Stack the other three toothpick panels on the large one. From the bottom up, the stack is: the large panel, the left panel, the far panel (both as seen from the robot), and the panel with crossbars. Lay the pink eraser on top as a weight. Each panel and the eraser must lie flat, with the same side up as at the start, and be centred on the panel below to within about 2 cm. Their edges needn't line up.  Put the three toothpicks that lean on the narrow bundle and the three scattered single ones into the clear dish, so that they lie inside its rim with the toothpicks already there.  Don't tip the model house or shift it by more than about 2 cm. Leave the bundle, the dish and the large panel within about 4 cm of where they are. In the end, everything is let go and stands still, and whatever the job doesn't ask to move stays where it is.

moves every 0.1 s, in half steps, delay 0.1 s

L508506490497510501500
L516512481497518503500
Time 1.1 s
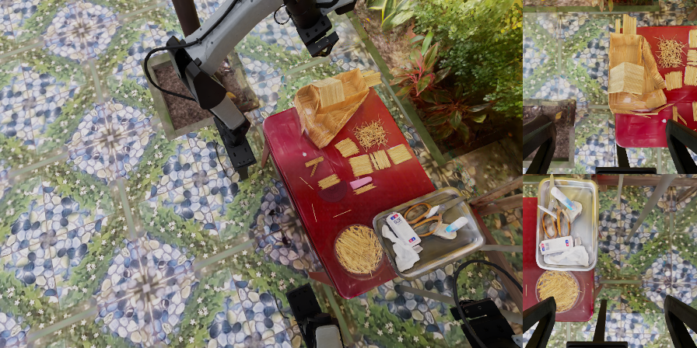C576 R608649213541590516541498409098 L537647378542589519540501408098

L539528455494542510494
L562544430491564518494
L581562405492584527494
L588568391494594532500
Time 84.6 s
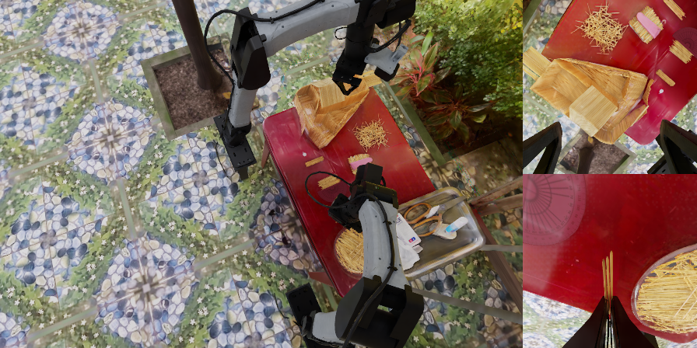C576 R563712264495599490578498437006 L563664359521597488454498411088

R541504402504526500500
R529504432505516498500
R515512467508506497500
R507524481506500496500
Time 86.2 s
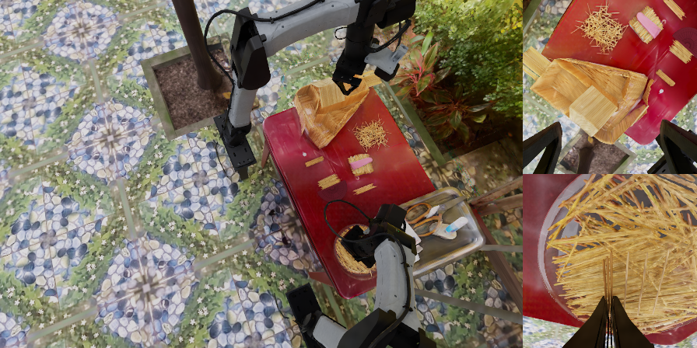C576 R569718249494600493569499427006 L563664359521597488454498411088

hold
hold
hold
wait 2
R500500500500500500515
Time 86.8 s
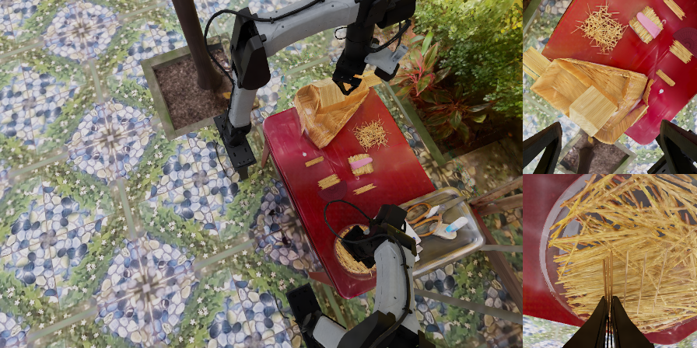C576 R569718249494600493569499427006 L563664359521597488454498411088

R500498500500500500515
R500498500500500500510
hold
hold
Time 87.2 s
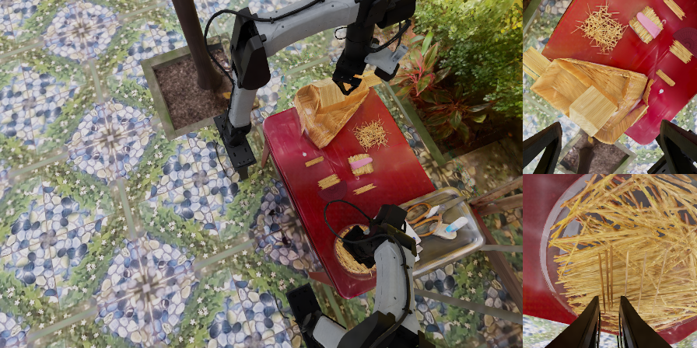C576 R569718249494600494569499427020 L563664359521597488454498411088

hold
R500488500
R500474500
R500462500
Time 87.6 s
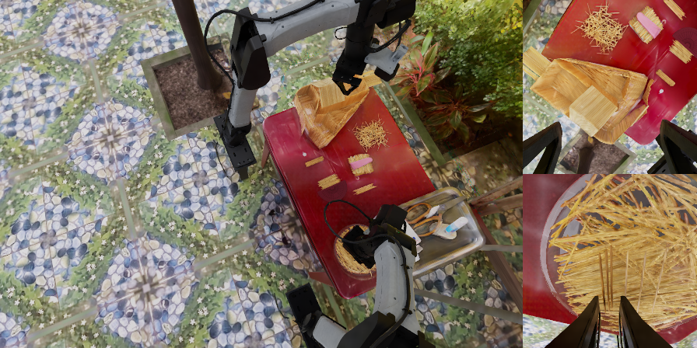C576 R569717249494600493569499427020 L563664359521597488454498411088

R501454503
R503426499
R501402492
R507376462
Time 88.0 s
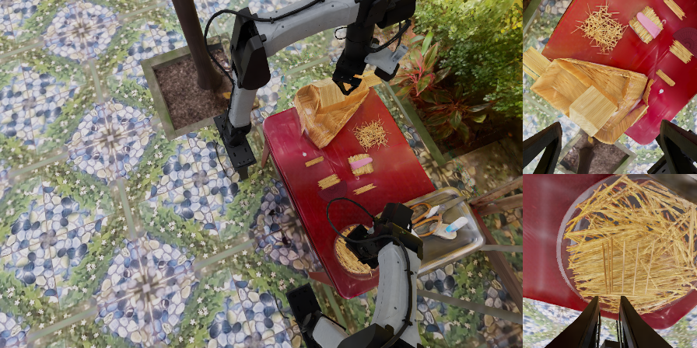C576 R570707250495600495569500427020 L563664359521597488454498411088

R509366433494500504500
R508384404491498507500
R503404394488496508500
R497436411488492508500
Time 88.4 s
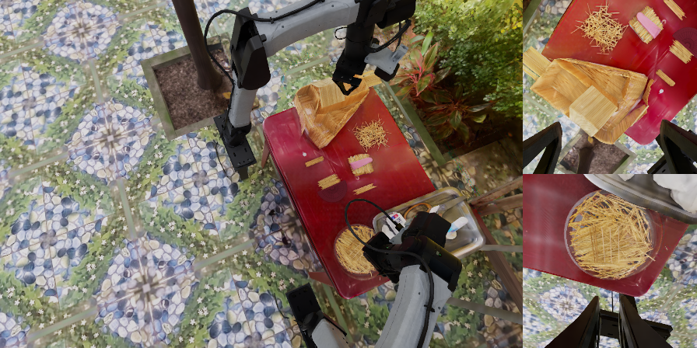C576 R575687241497600499566501425020 L563664359521597488454498411088

R494456433488492508500
R495476464491490505500
R496488483492492503500
R497494492495494502500
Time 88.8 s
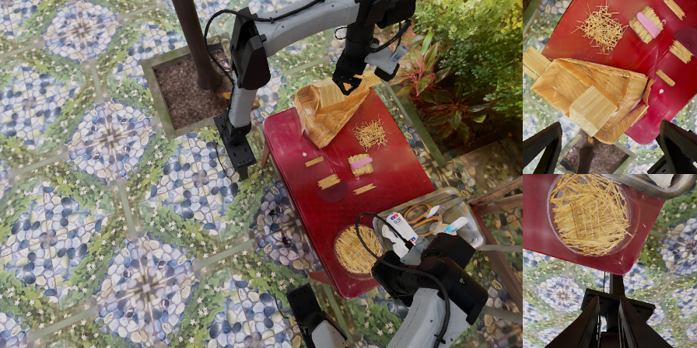C576 R574683233494600495567501426020 L563664359521597488454498411088

R501494496
R503494499
R503494499
R503496499
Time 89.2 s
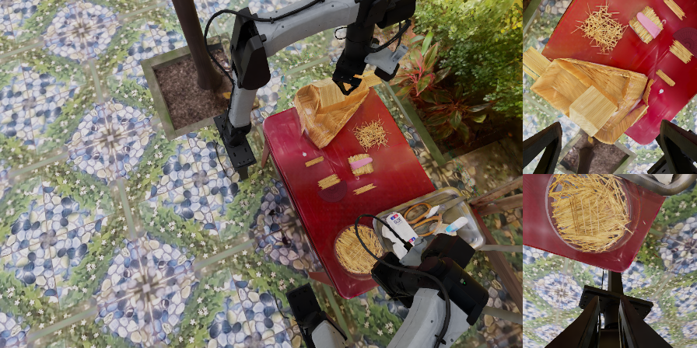C576 R574682233494600495569500427020 L563664359521597488454498411088

hold
hold
hold
hold
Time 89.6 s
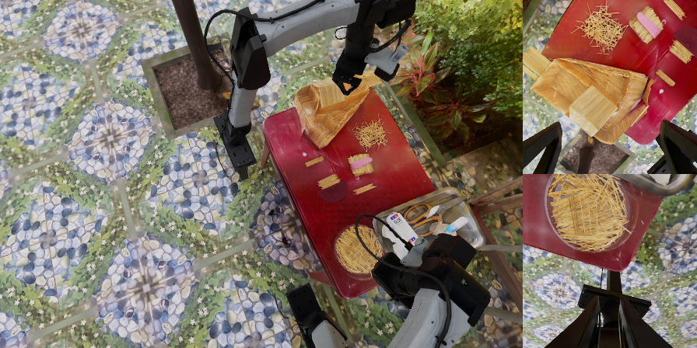C576 R574682232494600494569500428020 L563664359521597488454498411088

hold
hold
hold
hold
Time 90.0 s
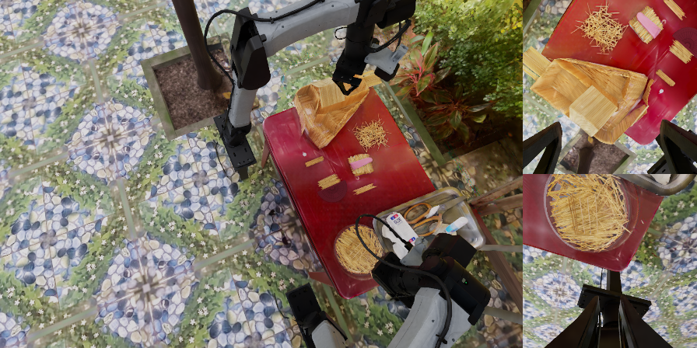C576 R574682232494600493569500428020 L563664359521597488454498411088

hold
hold
hold
hold
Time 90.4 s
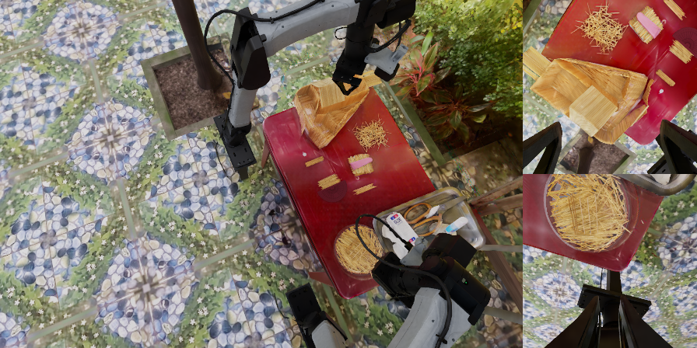C576 R574682232494600493569500428020 L563664359521597488454498411088

hold
hold
hold
hold
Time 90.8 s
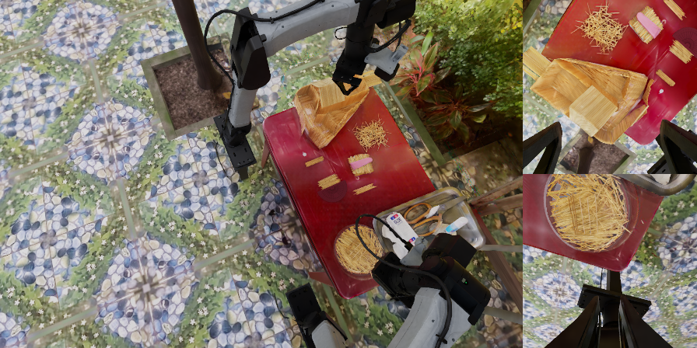C576 R574682232494600493569500428020 L563664359521597488454498411088

hold
hold
hold
hold
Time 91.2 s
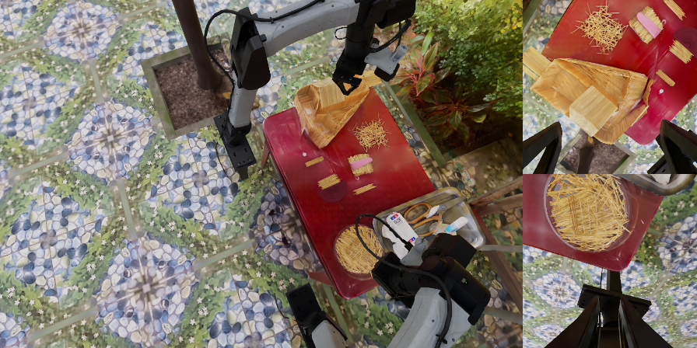C576 R574682232494600493569500428020 L563664359521597488454498411088

done
